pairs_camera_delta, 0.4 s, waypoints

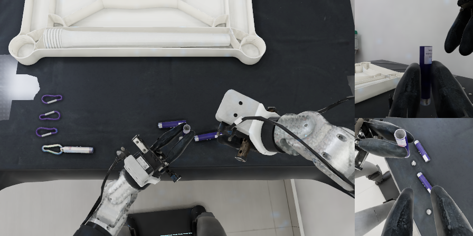R 86 25 580, -54 1 84, 40 -88 27, 18. L 12 28 600, 71 -69 -16, 66 73 -19, 11. Camera 719, 3 -26 -96

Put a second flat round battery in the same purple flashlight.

R: position x=+115 y=+8 z=+115 rotation rx=-0.1 ry=+6.4 rz=+23.0 grip=+1 | L: position x=+0 y=+0 z=+0 grip=-11
